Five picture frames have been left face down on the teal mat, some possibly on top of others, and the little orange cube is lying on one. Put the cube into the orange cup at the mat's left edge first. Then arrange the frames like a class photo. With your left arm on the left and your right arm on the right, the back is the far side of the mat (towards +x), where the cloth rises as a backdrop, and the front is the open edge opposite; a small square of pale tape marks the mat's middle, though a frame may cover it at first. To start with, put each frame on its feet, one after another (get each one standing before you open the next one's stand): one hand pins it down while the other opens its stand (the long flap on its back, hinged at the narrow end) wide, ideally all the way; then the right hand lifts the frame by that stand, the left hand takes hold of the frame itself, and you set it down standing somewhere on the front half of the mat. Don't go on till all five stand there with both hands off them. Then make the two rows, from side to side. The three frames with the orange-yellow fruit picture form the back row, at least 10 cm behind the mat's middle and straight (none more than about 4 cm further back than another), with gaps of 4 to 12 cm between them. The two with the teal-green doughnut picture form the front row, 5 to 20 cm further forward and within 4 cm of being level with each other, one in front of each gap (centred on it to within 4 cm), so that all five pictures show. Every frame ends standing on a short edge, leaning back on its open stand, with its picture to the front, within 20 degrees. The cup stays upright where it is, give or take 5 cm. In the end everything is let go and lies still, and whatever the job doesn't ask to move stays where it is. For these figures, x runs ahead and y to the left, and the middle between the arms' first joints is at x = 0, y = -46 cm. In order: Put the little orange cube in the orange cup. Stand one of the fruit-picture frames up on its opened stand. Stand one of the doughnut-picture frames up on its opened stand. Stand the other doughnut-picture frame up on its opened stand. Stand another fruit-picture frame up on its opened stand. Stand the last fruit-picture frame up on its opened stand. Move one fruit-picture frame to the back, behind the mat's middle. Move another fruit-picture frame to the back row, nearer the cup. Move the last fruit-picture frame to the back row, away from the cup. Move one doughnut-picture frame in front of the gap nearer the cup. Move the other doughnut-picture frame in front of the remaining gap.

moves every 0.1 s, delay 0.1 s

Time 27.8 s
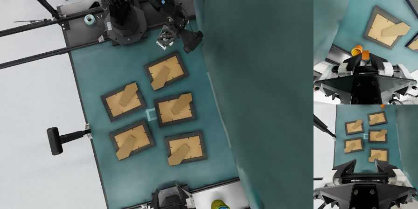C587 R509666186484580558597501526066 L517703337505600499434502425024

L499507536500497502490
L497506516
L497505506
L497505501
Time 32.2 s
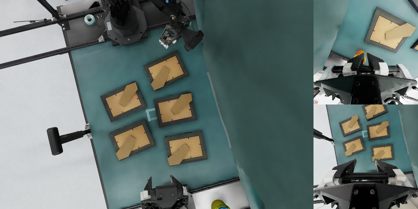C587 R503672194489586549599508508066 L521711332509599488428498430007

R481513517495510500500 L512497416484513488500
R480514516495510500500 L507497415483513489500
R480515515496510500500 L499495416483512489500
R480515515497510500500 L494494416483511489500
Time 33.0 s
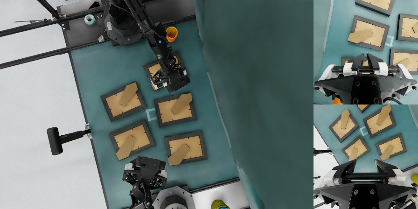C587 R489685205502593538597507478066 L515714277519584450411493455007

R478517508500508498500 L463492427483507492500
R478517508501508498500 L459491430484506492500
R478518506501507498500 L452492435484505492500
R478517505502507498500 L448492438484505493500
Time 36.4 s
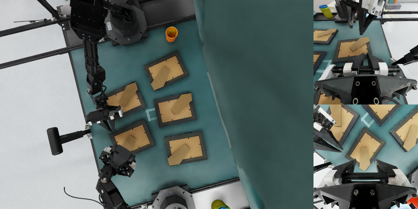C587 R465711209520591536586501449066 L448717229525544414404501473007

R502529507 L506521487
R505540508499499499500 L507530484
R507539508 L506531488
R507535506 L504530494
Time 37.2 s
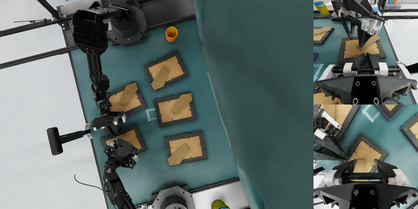C587 R464727212518591537586503450066 L451726222525543413404501473007

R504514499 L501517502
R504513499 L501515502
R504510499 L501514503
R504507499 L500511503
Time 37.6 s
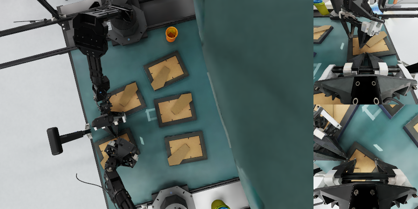C587 R464730212518591538587503450066 L450729222524543413404501473007

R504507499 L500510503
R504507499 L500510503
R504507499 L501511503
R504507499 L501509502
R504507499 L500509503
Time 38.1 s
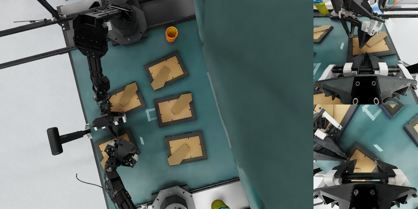C587 R464730213518591538587503450066 L451729222525543413404501473007

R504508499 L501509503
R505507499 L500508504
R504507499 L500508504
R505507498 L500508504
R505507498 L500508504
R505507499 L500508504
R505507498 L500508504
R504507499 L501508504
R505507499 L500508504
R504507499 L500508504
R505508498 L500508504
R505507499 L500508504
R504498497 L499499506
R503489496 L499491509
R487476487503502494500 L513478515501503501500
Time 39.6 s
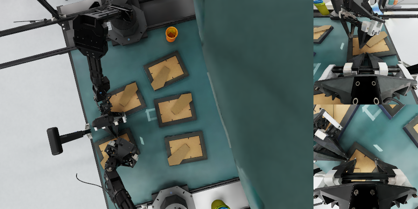C587 R465730212519591537586502450066 L451729222525543413404501473006

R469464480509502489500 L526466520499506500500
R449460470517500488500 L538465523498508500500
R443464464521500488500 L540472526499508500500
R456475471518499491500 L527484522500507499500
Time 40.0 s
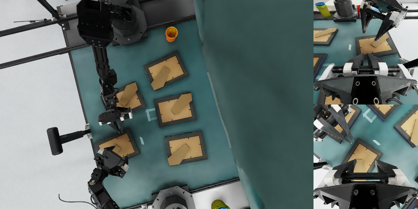C587 R455719204531583546584498446066 L459722229519544412402499479006

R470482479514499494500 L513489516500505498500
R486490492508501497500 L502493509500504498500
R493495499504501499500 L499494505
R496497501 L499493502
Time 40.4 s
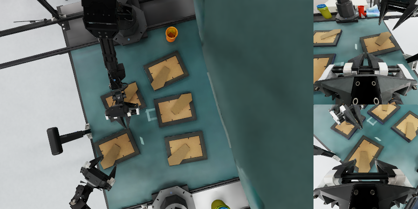C587 R446714197536573558584500446066 L465720233515545412401501484006

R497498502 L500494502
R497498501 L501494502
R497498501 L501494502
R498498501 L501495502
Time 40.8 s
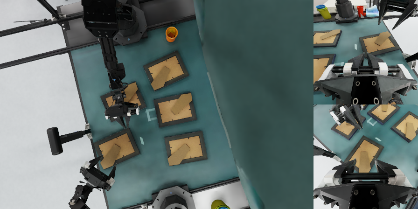C587 R446714197537573558584501446066 L464719233514545412401501485006

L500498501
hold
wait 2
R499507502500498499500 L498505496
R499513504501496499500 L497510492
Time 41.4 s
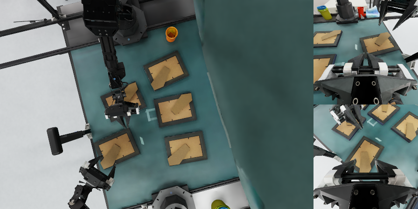C587 R445714197536572559584501446066 L465718234514545412401501485006

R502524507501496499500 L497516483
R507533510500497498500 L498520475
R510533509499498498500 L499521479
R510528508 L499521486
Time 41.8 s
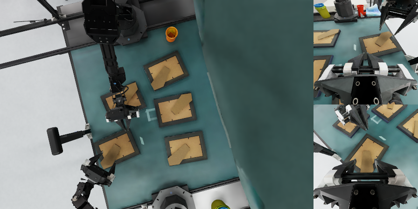C587 R444721200534572561587502450066 L465723229514545412401501484006

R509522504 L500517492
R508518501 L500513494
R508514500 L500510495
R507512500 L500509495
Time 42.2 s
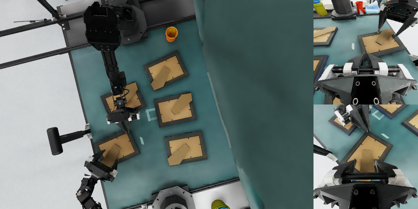C587 R445728201533572561587502451066 L464728227514545412401501485006

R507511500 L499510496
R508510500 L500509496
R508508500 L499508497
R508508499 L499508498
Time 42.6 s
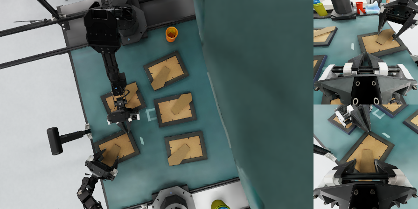C587 R444729202533571562587502452066 L464729227514544411401501485006

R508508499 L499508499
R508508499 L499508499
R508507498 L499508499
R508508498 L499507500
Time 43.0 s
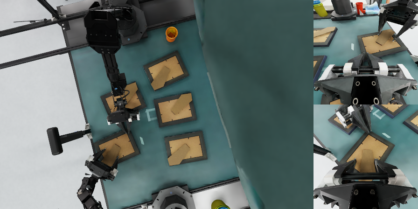C587 R444729202533571562588502452066 L464729226514543411401501484006

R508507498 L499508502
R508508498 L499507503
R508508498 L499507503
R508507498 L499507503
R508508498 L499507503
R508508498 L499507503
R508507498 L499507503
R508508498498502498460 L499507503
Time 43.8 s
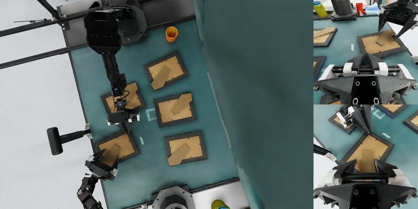C587 R444729202533571562588502452066 L465729226514542411401501484006

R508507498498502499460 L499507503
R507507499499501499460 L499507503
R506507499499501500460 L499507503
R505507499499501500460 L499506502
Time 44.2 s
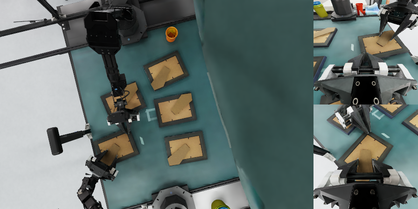C587 R445729201534571562587501451047 L464729226514542411401501485006

R505507499499501500460 L499506503
R505507499 L499507503
R505507499 L499507503
R505507499 L499507503
R505507499 L500507503
R505507499 L500507503
R505507499 L500507503
R505506499 L500507503
R505507499 L500507503
R505507499 L500507503
R505506499 L500507503
R505507499 L499507503
R505507499 L499507503
R505507499 L500507503
R503501500496501502490 L500507503
R500495501494500504490 L500507503
R502491502486500509490 L500507503
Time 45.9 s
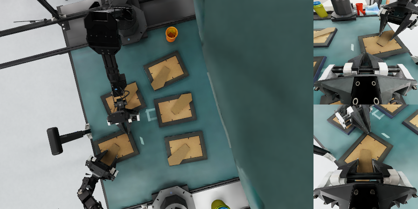C587 R445729201533572561587501451047 L464729225514542411401501485006

R503487502481500514490 L499508503
R504484503477501517490 L499508503
R504482505477501518490 L499508503
R504483506476501518490 L499508504
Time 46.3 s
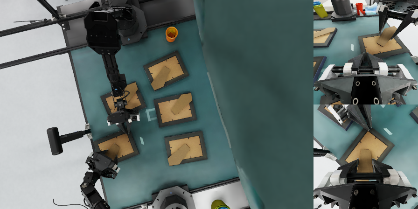C587 R445727202521588542587502451047 L464729225514542411401501485006

R505484507477501518490 L499508504
R505485508477502518490 L499508504
R505484510477503518490 L499508504
R504486510482503515490 L499509504
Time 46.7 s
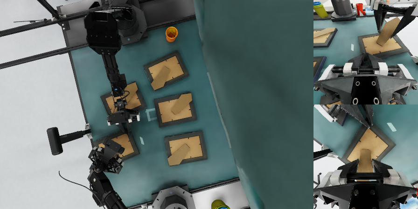C587 R447724203503599514588504452047 L465729225515542410401501484006

R504488510486503512490 L499508503
R503491508493503507490 L499508504
R501492507498503504490 L499508504
R501494505500502502490 L499503508
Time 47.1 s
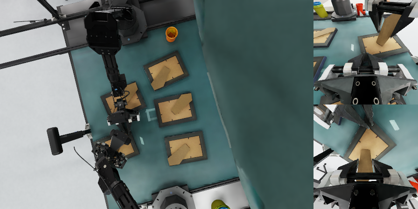C587 R448722205493600498587506450047 L465729225515542410401501484006

R501495505 L498497512
R500490505 L497479519501501499500
R500485505 L497461524498502498500
R500471498502497503490 L502443503488507491540
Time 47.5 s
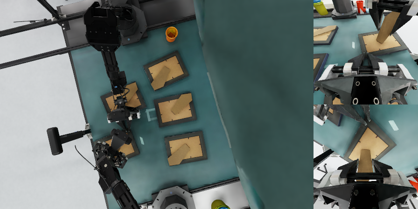C587 R449722205493600497586505449047 L465728230515545412401501484006

R498458491503493504490 L508430479479511484540
R501447473505483506490 L514428464473514479533
R503444457507475507490 L517425456469516477513
R509447442508468508490 L514427459468518476500
